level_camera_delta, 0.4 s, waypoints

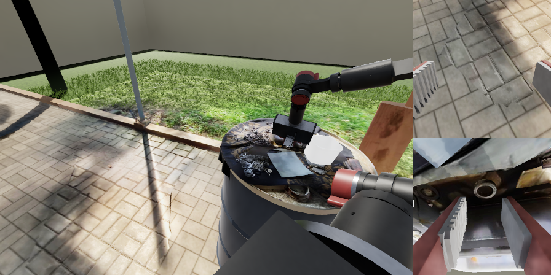R 364 450 635, 28 87 42, -83 0 56, 26. L -627 907 76, -49 67 56, 77 3 64, 70. Base. Head -40 33. Camera 483, 0 56 83, 100 -1 0

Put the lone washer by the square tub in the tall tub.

R505516506500500499499 L500500500500500500500 B500500500 E501499
